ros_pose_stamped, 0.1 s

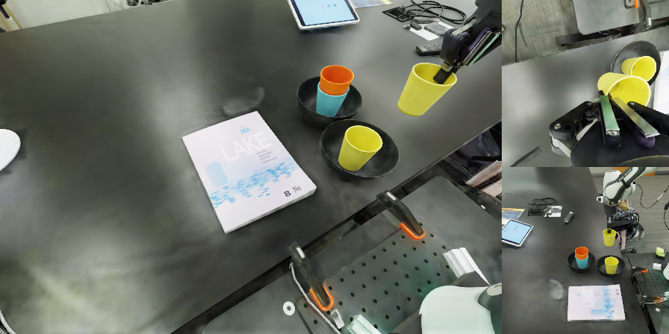R 342 -269 196, 0 15 -99, 18 97 14, 6. Camera 145 276 469, 51 -30 -81, -47 -88 3
pose: {position: {x: 0.3422, y: -0.2691, z: 0.1961}, orientation: {x: -0.089, y: -0.993, z: -0.073, w: 0.005}}
gripper: {position: 0.0057}

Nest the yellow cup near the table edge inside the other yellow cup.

pose: {position: {x: 0.3349, y: -0.1768, z: 0.1955}, orientation: {x: -0.089, y: -0.994, z: -0.065, w: -0.005}}
gripper: {position: 0.0002}
